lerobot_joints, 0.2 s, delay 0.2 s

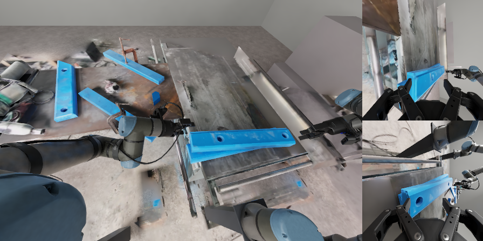R joints -140 -117 -90 -101 123 125, 317 -735 141, 5 76 -65, 7 64 76, 88. L joints -109 -120 -120 8 39 -39, 446 -143 140, 13 -87 -48, -5 -49 87, 88. Camera 151 8 705, 52 -18 -84, -19 -98 9
{"right_j1.pos": -139.7, "right_j2.pos": -117.2, "right_j3.pos": -89.9, "right_j4.pos": -101.5, "right_j5.pos": 122.6, "right_j6.pos": 124.7, "right_grip.pos": 100, "left_j1.pos": -109.4, "left_j2.pos": -119.7, "left_j3.pos": -119.9, "left_j4.pos": 7.6, "left_j5.pos": 38.9, "left_j6.pos": -39.1, "left_grip.pos": 100}

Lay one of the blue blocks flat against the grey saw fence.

{"right_j1.pos": -140.7, "right_j2.pos": -117.8, "right_j3.pos": -89.9, "right_j4.pos": -102.3, "right_j5.pos": 123.3, "right_j6.pos": 123.1, "right_grip.pos": 100, "left_j1.pos": -109.8, "left_j2.pos": -120.7, "left_j3.pos": -119.4, "left_j4.pos": 8.8, "left_j5.pos": 38.7, "left_j6.pos": -40.1, "left_grip.pos": 100}
